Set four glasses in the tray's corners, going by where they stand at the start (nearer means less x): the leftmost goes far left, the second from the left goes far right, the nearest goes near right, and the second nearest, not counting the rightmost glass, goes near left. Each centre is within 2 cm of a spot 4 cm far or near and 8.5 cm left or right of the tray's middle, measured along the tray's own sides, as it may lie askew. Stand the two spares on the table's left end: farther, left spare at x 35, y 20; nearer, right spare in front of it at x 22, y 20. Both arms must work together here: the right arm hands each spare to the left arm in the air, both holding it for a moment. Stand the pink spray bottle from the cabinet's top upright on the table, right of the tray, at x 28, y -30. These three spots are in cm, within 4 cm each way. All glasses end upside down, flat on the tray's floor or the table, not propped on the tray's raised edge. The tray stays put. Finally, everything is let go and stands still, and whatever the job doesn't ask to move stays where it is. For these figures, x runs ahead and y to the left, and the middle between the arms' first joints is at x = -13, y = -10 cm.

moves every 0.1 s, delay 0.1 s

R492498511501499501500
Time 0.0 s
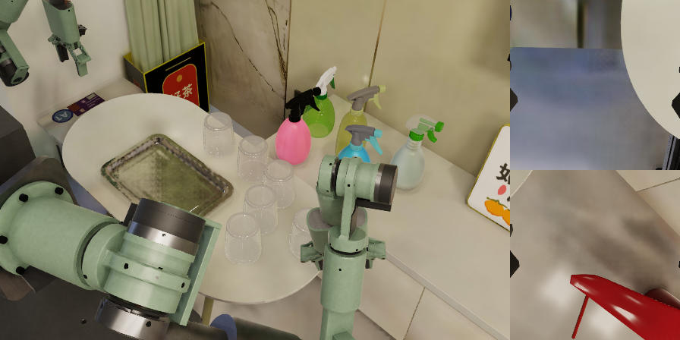C546 R543734407520596519598482492077e532717353 L380732563498600498571500429076e336708560

R483498522503499502500
R471495537507496504500
R463493548510493506500e493502524
R458492554513491507500e491503520
R458492554514490507500
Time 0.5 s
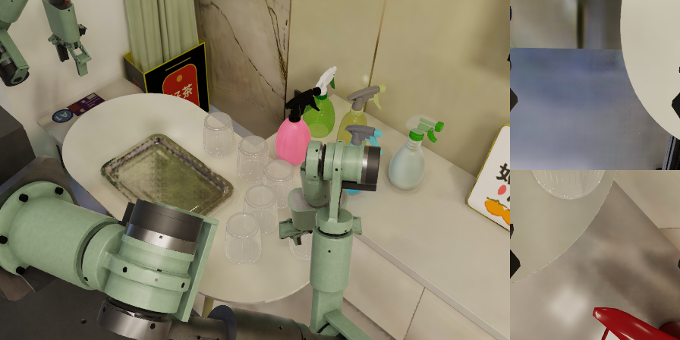C546 R529730427510594533599489501077e528718364 L380732563498600498571500429076e336708560

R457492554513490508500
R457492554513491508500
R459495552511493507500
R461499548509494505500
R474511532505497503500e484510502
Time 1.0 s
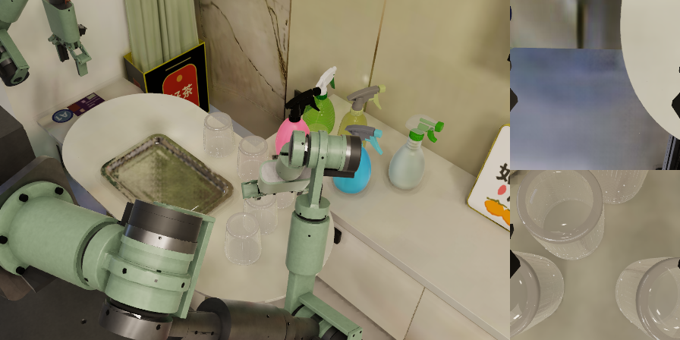C546 R510728452494586551599499514077e520723373 L380732563498600498571500429076e336708560

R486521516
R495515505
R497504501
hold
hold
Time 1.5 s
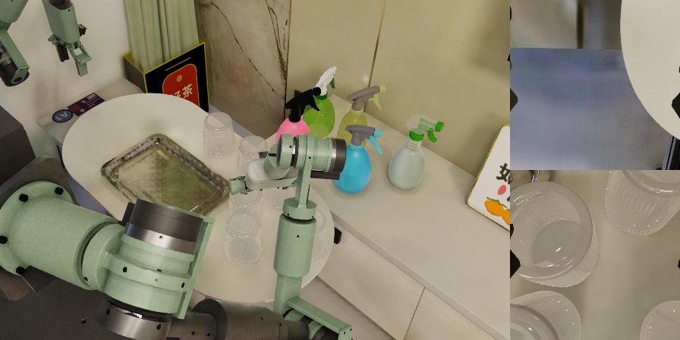C546 R504733458491584553599500517077e515726372 L380732563498600498571500429076e336708560

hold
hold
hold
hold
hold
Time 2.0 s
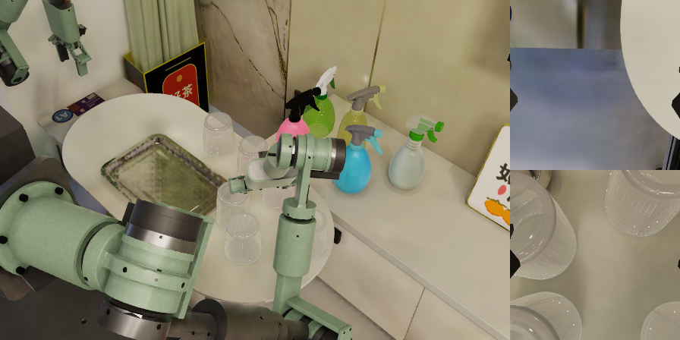C546 R504733459491584553599500516077e514726373 L380732563498600498571500429076e336708560

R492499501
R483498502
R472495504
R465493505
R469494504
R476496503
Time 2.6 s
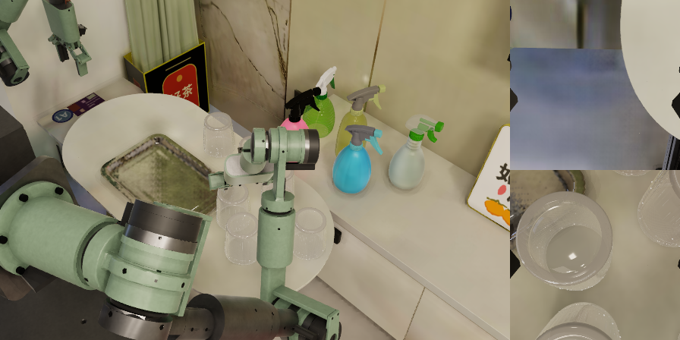C546 R491731460491584553599500516077e509726379 L380732563498600498571500429076e336708560

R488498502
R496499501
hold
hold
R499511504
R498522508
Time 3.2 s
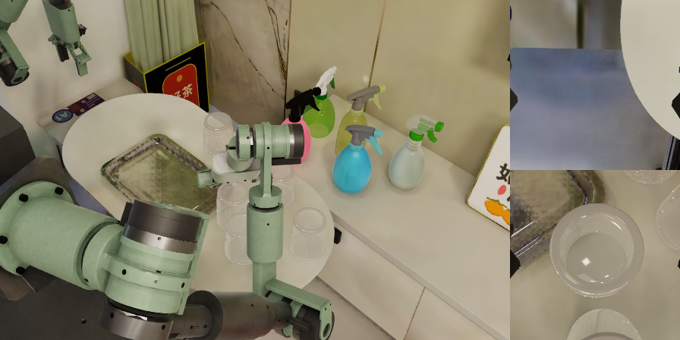C546 R488731462491584554599500516077e506727380 L380732563498600498571500429076e336708560

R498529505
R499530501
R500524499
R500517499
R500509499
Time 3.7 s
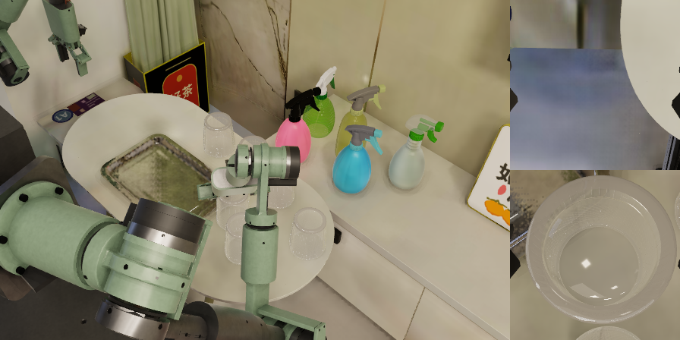C546 R487744463491584554599500516077e503732371 L380732563498600498571500429076e336708560

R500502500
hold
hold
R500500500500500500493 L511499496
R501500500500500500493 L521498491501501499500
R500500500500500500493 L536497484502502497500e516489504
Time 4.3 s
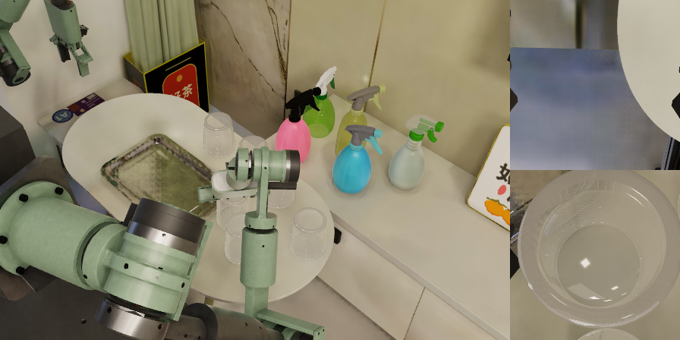C546 R487745463491584554599500516072e503732371 L384732562498600498570500429076e340707559

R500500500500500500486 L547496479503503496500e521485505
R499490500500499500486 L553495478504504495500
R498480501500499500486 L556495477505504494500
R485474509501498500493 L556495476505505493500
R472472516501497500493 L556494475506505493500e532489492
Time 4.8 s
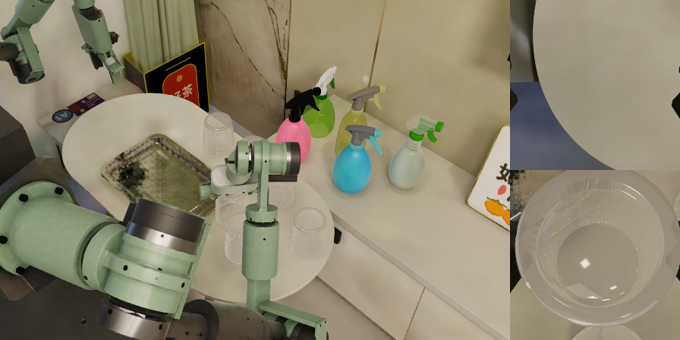C546 R485739464490584553598500517068e502730377 L411730550508599506566499424076e355702557

R457481523500495500493 L557494476506505493500e532488491
R448491527500493500490 L557494477506505493500
R445494528500492500490 L556495476506505492500
R445494529501493500490 L556495475506505492500
R445494529501493500490 L556494475505505493500
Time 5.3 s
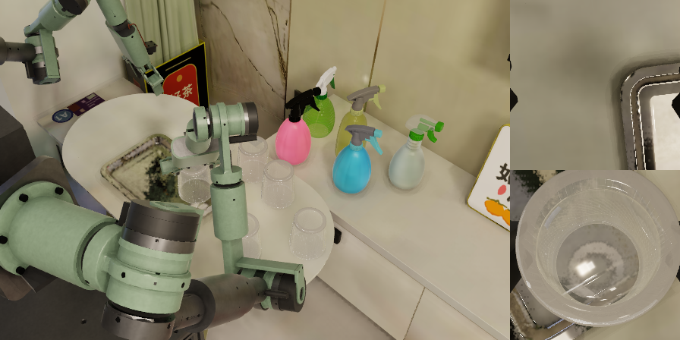C546 R460733477485584552596500529068e492725396 L441728538523596515559499419076e371697550

R445495528500492500490e480486529 L557494475505505493500
R445494528500493500490e483483529 L556494475505504494500
R445494528501493500490 L556494475504504495500
R450500526501495500490 L552498477504503496500
R455506523500496500490 L547503479503502496500
